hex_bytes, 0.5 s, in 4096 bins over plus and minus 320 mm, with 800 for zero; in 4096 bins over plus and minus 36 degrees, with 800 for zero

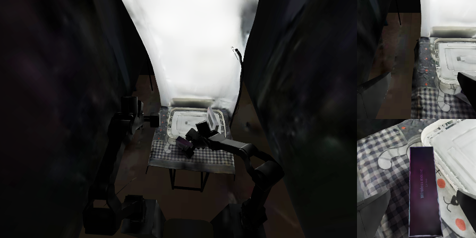R 47 763 471, -54 75 39, 60 2 80, 85. L -177 539 482, 4 63 77, 100 0 -4, 86. Camera 833, -1 75 66, 100 1 0

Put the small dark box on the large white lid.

7DD802835800800800000800800800800800800000
